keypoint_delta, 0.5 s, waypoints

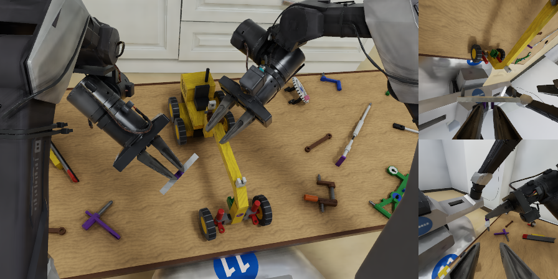R 72 472 351, -62 48 -62, -73 -7 68, 29. L -2 487 277, 77 48 -42, 63 -45 63, 15. Camera 992, 10 81 57, 99 -12 0

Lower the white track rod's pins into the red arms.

R477508475502507504497488493 L500500500491507490510493509
